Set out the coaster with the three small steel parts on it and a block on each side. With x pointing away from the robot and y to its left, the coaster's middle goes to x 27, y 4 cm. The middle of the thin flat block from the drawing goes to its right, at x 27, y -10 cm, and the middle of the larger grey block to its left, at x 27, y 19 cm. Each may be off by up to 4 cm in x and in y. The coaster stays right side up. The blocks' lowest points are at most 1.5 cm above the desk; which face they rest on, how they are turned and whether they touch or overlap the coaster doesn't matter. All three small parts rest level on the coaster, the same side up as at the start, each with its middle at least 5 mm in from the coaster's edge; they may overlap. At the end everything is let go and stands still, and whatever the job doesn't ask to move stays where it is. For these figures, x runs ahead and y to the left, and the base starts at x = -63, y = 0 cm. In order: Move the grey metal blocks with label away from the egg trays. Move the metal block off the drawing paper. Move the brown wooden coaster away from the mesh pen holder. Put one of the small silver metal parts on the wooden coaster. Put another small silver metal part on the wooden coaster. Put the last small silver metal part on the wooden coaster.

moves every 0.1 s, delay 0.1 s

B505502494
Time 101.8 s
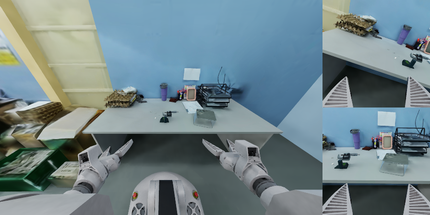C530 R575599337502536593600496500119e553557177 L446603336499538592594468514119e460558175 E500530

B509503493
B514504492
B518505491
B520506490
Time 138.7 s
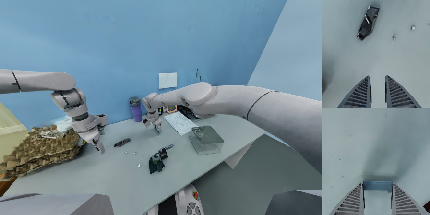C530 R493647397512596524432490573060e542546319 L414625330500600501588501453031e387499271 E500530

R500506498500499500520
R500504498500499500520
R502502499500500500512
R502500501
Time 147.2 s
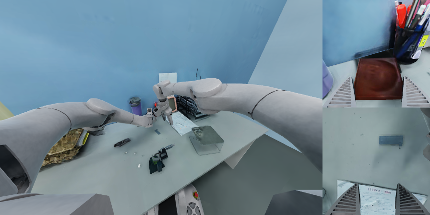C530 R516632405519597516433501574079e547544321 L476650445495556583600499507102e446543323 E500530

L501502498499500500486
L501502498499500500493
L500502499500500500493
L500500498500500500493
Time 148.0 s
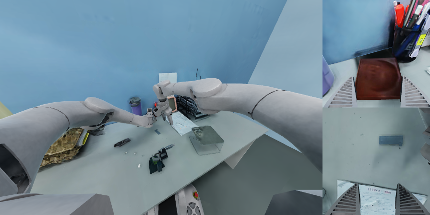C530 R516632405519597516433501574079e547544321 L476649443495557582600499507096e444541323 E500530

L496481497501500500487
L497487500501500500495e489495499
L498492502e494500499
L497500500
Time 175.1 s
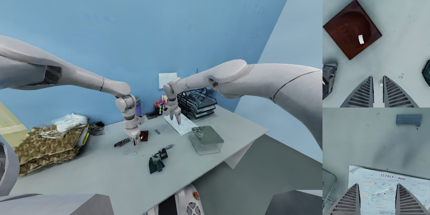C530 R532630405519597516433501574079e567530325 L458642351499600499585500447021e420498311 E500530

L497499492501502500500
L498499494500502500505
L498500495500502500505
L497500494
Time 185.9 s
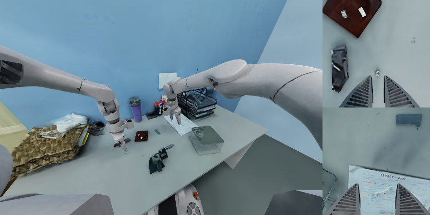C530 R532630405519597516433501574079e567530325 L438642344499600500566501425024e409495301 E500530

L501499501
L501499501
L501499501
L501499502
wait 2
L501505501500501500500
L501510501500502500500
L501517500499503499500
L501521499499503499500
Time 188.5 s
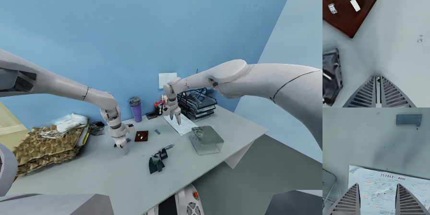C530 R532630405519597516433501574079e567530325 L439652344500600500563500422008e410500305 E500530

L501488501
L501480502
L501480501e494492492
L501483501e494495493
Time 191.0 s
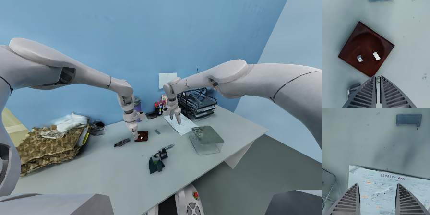C530 R532630405519597516433501574079e567530325 L454642369500600501563500422008e430501316 E500530

L518502527
L512503516
L511504514
L511505517
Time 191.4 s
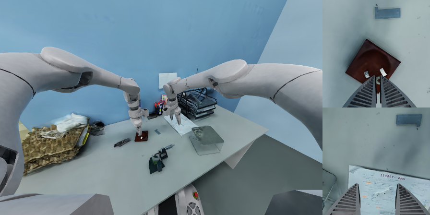C530 R532630405519597516433501574079e567530325 L459642378500600500563500423008e439505320 E500530

L512505518
L512505514
L509504510
L506506507
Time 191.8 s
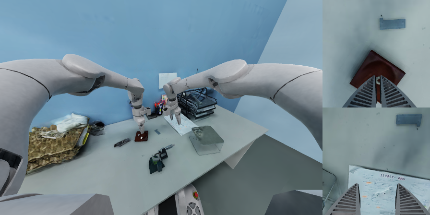C530 R532630405519597516433501574079e567530325 L463643384500600500563500423008e446509322 E500530

L504508506
L504508504
L503507504
L503507504
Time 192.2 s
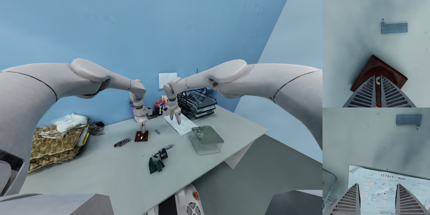C530 R532630405519597516433501574079e567530325 L464645386500600500563500423008e450512323 E500530

L502506503
L502506501
L501506501
L501505501501501500515
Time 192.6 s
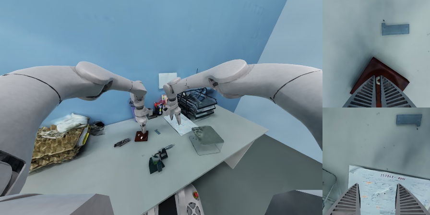C530 R532630405519597516433501574079e567530325 L464646386500600500563500423008e451513323 E500530

L500503501501501500515
L501502500500500500510
L502501501
L502501500
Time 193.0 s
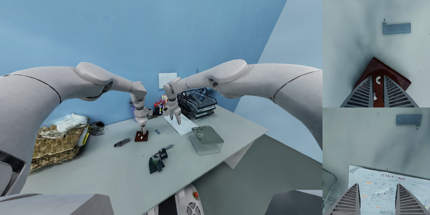C530 R532630405519597516433501574079e567530325 L464647387499600501563501422021e451514323 E500530

hold
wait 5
L500494500
L499489499
L494476496
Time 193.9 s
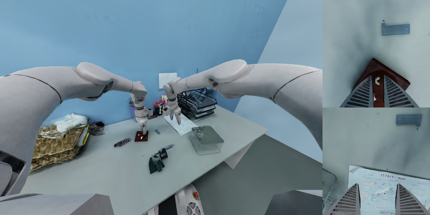C530 R532630405519597516433501574079e567530325 L465646387499600501563501422021e451513323 E500530

L489467493
L483463492
L479463489
L483472492
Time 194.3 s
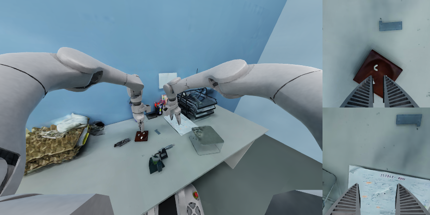C530 R532630405519597516433501574079e567530325 L461635382500600500563500422021e445504320 E500530

L488481495
L494491498
L497496500
L498498500
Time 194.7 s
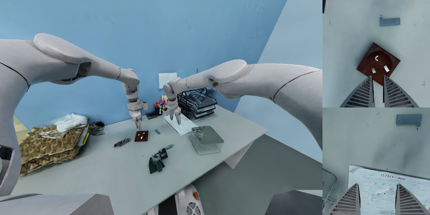C530 R532630405519597516433501574079e567530325 L457629381500600501563501422021e439498318 E500530

L498498500
L498499500
L498499499
hold
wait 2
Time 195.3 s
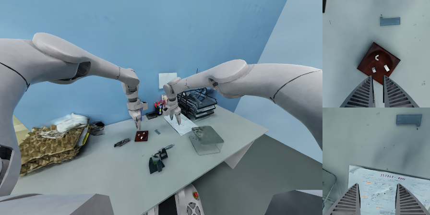C530 R532630405519597516433501574079e567530325 L457629380499600501563501422021e439497317 E500530

hold
hold
hold
hold
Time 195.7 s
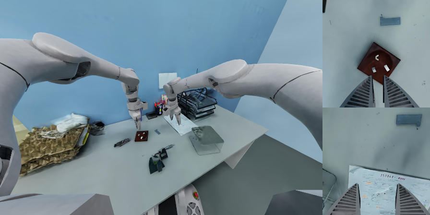C530 R532630405519597516433501574079e567530325 L457629380499600501563501422021e439497317 E500530

hold
hold
hold
hold
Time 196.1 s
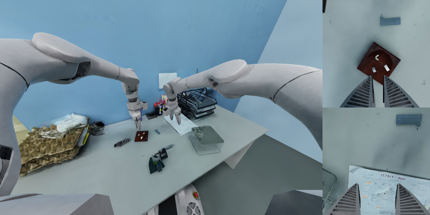C530 R532630405519597516433501574079e567530325 L457629380499600501563501422021e439497317 E500530

hold
hold
hold
hold
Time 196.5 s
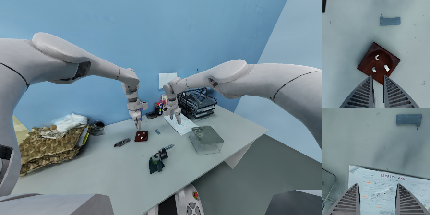C530 R532630405519597516433501574079e567530325 L457629380499600501563501422021e439497317 E500530

done
